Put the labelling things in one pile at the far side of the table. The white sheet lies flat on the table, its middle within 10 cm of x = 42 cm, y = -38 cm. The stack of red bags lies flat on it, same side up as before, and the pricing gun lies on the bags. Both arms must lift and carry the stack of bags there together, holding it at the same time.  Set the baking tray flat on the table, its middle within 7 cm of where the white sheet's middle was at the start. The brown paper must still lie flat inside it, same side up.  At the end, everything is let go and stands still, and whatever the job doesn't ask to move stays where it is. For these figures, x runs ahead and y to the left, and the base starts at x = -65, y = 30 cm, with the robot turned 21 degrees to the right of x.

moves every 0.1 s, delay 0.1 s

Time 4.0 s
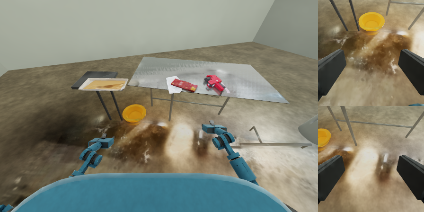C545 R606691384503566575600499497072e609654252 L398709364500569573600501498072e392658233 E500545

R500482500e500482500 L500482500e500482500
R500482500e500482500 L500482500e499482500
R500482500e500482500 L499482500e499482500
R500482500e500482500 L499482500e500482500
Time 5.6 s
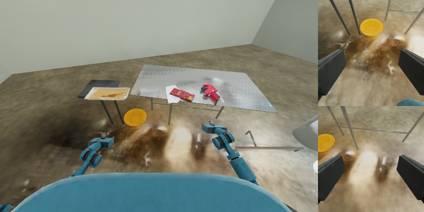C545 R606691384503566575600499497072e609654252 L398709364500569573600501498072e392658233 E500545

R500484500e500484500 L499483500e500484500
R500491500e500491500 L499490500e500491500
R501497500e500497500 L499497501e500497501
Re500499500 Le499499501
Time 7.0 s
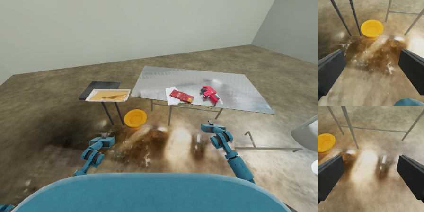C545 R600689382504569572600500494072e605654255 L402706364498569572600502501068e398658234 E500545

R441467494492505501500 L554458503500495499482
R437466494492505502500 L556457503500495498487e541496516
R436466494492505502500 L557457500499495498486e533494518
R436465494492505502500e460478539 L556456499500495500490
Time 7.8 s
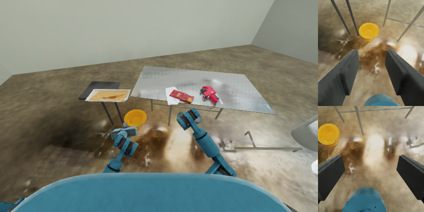C545 R550663375511586550597501476072e574638283 L448671362488571569598500518036e434652247 E500545

R438466493492505502500e479455542 L553458490501496500500
R444467495493505501500 L552459490501496500500e505481555
R462475498495503500500 L537470494501497500500e502483547
R477482499498502500500 L521478499
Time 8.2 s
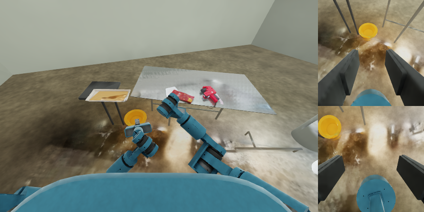C545 R525651372512592538595501469072e563621298 L469655356483571568597499525035e438647264 E500545

R490492500 L510490499
R498497501 L504496500e500496507
Le498498505
hold
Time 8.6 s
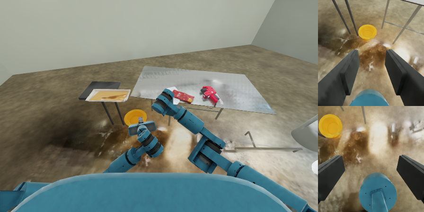C545 R521648372512592536594500467072e562614303 L473651356483571569597499525035e438644270 E500545

hold
B505500498
B510500497
B515500495
B518499494
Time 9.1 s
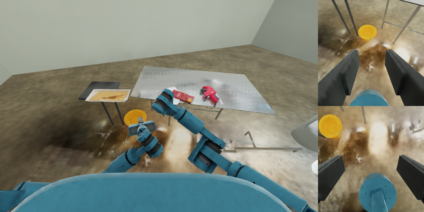C545 R521648372512592536594500467072e562614303 L473651356483571569597499525035e438644271 E500545

B519499494
B519499494
B519499494
B519499494
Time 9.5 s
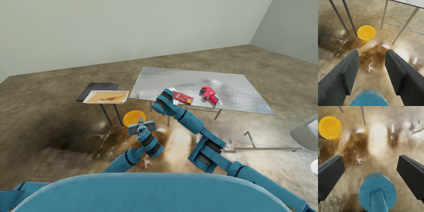C545 R521648372512592536594500467072e562614303 L473651356483571569597499525035e438644270 E500545

B519499494
B519498494
B519498494
B519498494
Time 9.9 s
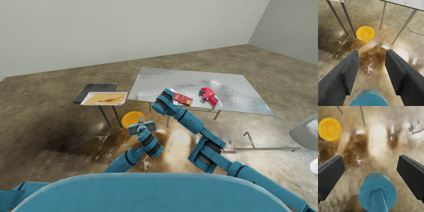C545 R521648372512592536594500467072e562614303 L472651356483571569597499525035e438644270 E500545

B520498493
B520499493
B520499493
B519499494
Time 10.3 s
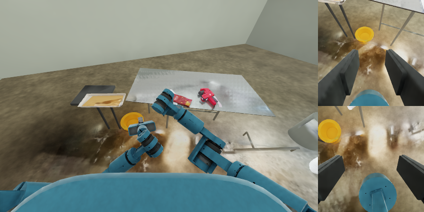C545 R521648372512592536594500467072e562614303 L473651356483571569597499525035e438644270 E500545

B519498494
B519498494
B519498494
B519498494
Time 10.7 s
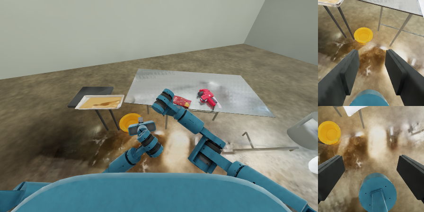C545 R521648372512592536594500467072e562614303 L473651356483571569597499525035e438644270 E500545

B519499494
B519499493
B519499493
B519498493
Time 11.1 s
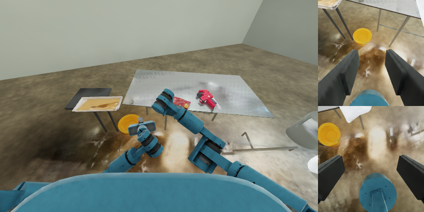C545 R521648372512592536594500467072e562614303 L473651356483571569597499525035e438644270 E500545

B519498494
B519498494
B519499494
B519499494
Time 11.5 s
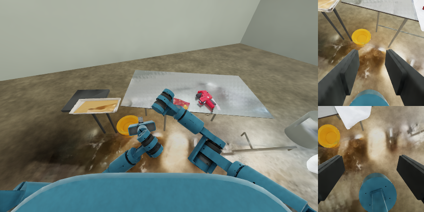C545 R521648372512592536594500467072e562614303 L473651356483571569597499525035e438644270 E500545

B519499494
B519498494
B520498493
B520498493
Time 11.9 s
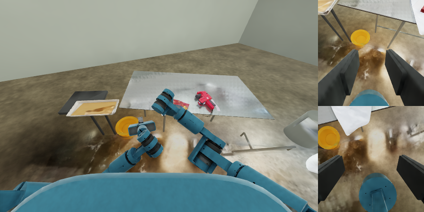C545 R521648372512592536594500467072e562614303 L473651356483571569597499525035e438644270 E500545

B520498494
B519499494
B519499494
B519499494
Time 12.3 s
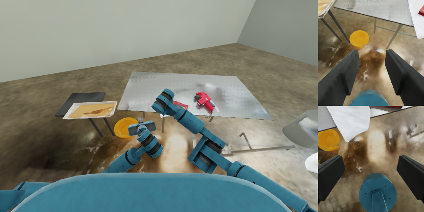C545 R521648372512592536594500467072e562614303 L473651356483571569597499525035e438644270 E500545

B519498494
B519498493
B519498493
B519499493
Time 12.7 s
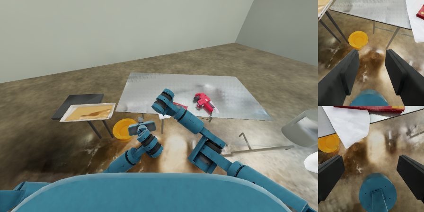C545 R521648372512592536594500467072e562614303 L473651356483571569597499525035e438644270 E500545

B519499494
B519499494
B519498494
B519498494
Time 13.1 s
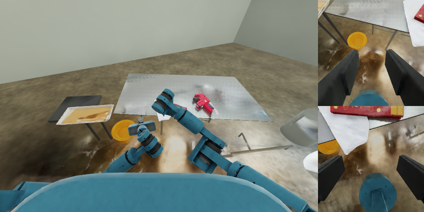C545 R521648372512592536594500467072e562614303 L473651356483571569597499525035e438644270 E500545

B520498494
B520499493
B520499493
B519499494
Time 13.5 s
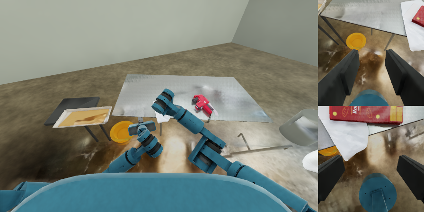C545 R521648372512592536594500467072e562614303 L473651356483571569597499525035e438644270 E500545

B519498494
B519498494
B519498494
B519499493
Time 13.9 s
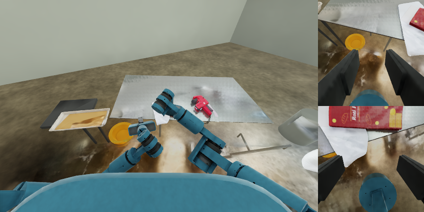C545 R521648372512592536594500467072e562614303 L473651356483571569597499525035e438644270 E500545

B519499493
B519499494
B519499494
B519498494
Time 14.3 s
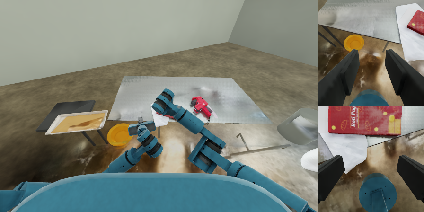C545 R521648372512592536594500467072e562614303 L473651356483571569597499525035e438644270 E500545

B520498494
B520498494
B520499493
B519499493
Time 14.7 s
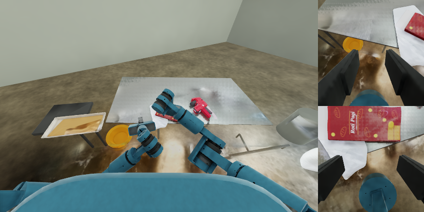C545 R521648372512592536594500467072e562614303 L473651356483571569597499525035e438644270 E500545

B519499494
B519499494
B519498494
B519498494
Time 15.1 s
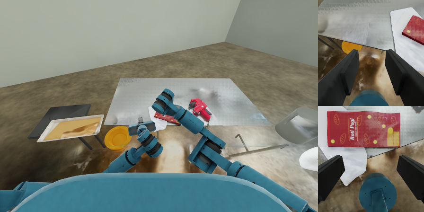C545 R521648372512592536594500467072e562614303 L473651356483571569597499525035e438644270 E500545

B519498493
B519499493
B519499494
B520499494
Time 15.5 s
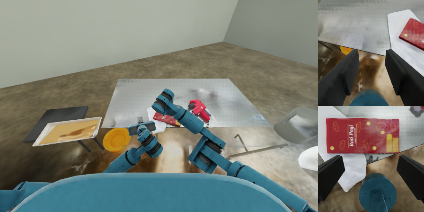C545 R521648372512592536594500467072e562614303 L473651356483571569597499525035e438644270 E500545

B520499494
B520499494
B519499493
B519498493
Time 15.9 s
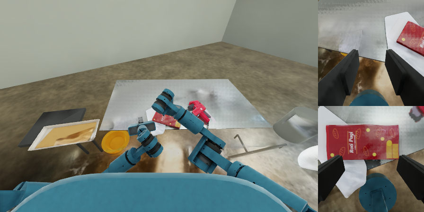C545 R521648372512592536594500467072e562614303 L473651356483571569597499525035e438644270 E500545

B519498494
B519498494
B519499494
B519499493
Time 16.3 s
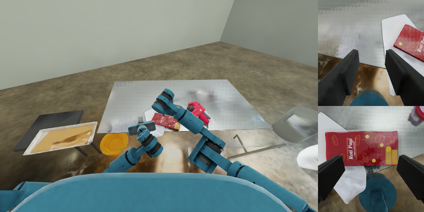C545 R521648372512592536594500467072e562614303 L473651356483571569597499525035e438644270 E500545

B519499493
B520499494
B520499494
B520499494
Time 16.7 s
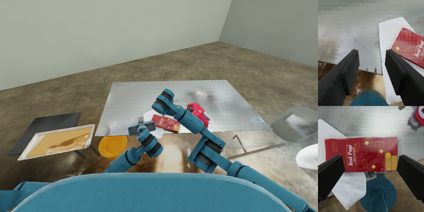C545 R521648372512592536594500467072e562614303 L473651356483571569597499525035e438644270 E500545

B519498494
B514498495
B509499497
hold
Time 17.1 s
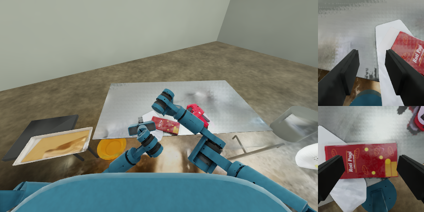C545 R521648372512592536594500467072e562614303 L473651356483571569597499525035e438644270 E500545

hold
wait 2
R500499499500497500500 L501499496499497501500
R501499498499494500500 L502499493499495501500
R501499498499496500500 L503498497
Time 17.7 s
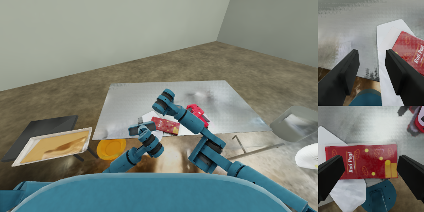C545 R521648371511592536595500470072e563615303 L472651355480571567596500528035e439643271 E500545

Re508498505 L501499499
Re507497505
R502499502
hold
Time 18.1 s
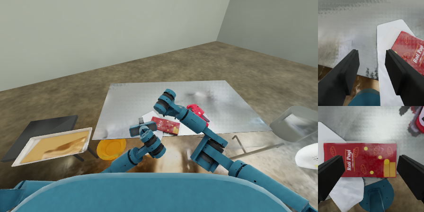C545 R521648371510593536596500472072e565614304 L473651354479571567596501529035e439643272 E500545

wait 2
B502494500
B502490500
B502485500
B501482500
B501481500
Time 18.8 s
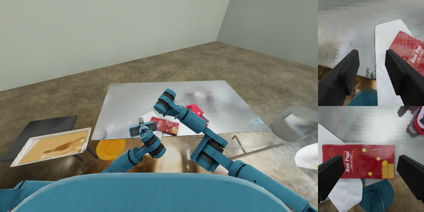C545 R521648371510593536596500472072e565614304 L473651354479571567596501529035e439643272 E500545

B500486500
B500491500
hold
hold
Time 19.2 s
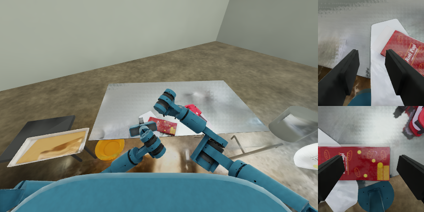C545 R521648371510593536596500472072e565614304 L473651354479571567596501529035e439643272 E500545

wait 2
R500506500 L499506502
R500513499 L499511503
R501527499 L498524505
R501538499501501500500e515512496 L498535507
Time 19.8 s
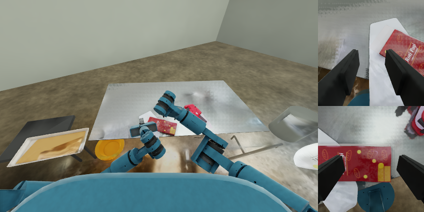C545 R521652371510593536596500473072e566616303 L473654355480571568596500529035e438644271 E500545

R501539498e517511497 L497537505500499500500
R503535499 L498534504
R502528499 L498527502
R501523499 L499521500
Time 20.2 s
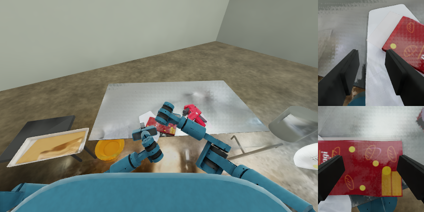C545 R521667371510592537596501472072e570621301 L473668358479570568595499530035e433647268 E500545

R501512500e507500502 L500511499
R501503500e506497505 L499503499
R502499502
hold
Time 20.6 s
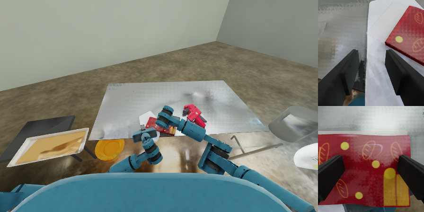C545 R521672370511593536596500472072e572622300 L473673358479571568595500530035e432648267 E500545

hold
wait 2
R500501500
R500502500
R500502500
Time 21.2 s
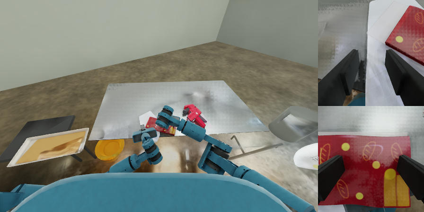C545 R521672371510592537596500472072e572622301 L473673358479571568595500530035e432648267 E500545

R500502499e507495507
R500502500e509493508
R501501502
R501502500
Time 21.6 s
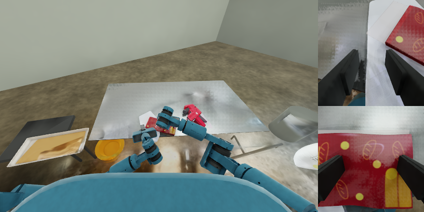C545 R521673370510592537596500472072e574620302 L473673358479571568595500530035e432648267 E500545

R500500500
R500500500
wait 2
L500500500
L500502500
L500502500
L500502500
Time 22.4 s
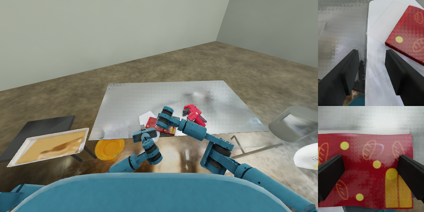C545 R521673371510592537596501472072e574620302 L473673358479571568596500530035e432648267 E500545

L500502500
L500502500
L500502500
L500502500
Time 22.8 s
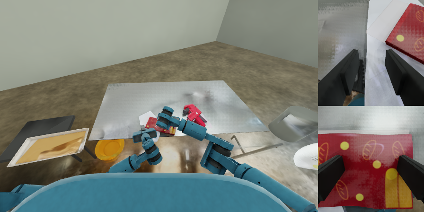C545 R521673371510592537596501472072e574620302 L473674358479571568596500530035e431648267 E500545

L500502500
L500502500
L500502500
L500500500
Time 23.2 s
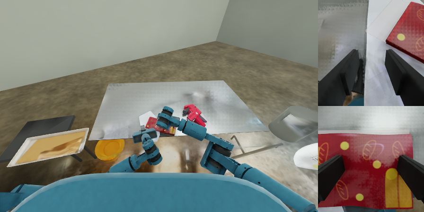C545 R521673371510592537596501472072e574620302 L473674358479570568595500530035e431648267 E500545

L500500500
L500500500
L500498499
L500498499
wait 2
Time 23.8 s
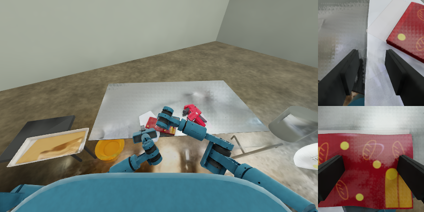C545 R521673371510592537596501472072e574620302 L473674358479570568595500530035e431648267 E500545

hold
L500500500500500500465
L500499500500500500465
L500499500500500500477
L500500500500500500492
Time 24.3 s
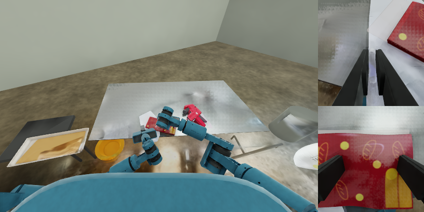C545 R521673371510592537596500472072e574620302 L473674358479571568595500530009e431648267 E500545

L500500500500500500492
L500500500500500500492
R500500500 L500495500
R500501500 L500491500
L500494500
hold
